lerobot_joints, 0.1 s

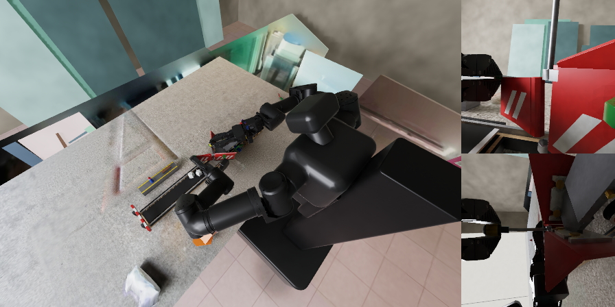R joints -55 -40 75 -122 113 -22 23, 421 154 208, 49 84 -26, -86 50 1, 21. L joints 115 118 70 -125 30 60 69, 495 264 86, 99 9 -7, -6 -8 -100, 3. Camera -38 468 996, 38 -36 -85, -70 -71 -1
{"right_j1.pos": -55.4, "right_j2.pos": -39.9, "right_j3.pos": 75.3, "right_j4.pos": -122.3, "right_j5.pos": 113.1, "right_j6.pos": -22.1, "right_j7.pos": 23.2, "right_grip.pos": 19, "left_j1.pos": 115.3, "left_j2.pos": 117.7, "left_j3.pos": 70.0, "left_j4.pos": -125.4, "left_j5.pos": 30.2, "left_j6.pos": 59.5, "left_j7.pos": 69.1, "left_grip.pos": 3}

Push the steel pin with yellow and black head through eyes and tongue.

{"right_j1.pos": -55.4, "right_j2.pos": -39.9, "right_j3.pos": 75.3, "right_j4.pos": -122.3, "right_j5.pos": 113.1, "right_j6.pos": -22.1, "right_j7.pos": 23.2, "right_grip.pos": 0, "left_j1.pos": 115.9, "left_j2.pos": 118.8, "left_j3.pos": 70.1, "left_j4.pos": -125.4, "left_j5.pos": 30.5, "left_j6.pos": 61.8, "left_j7.pos": 71.0, "left_grip.pos": 0}
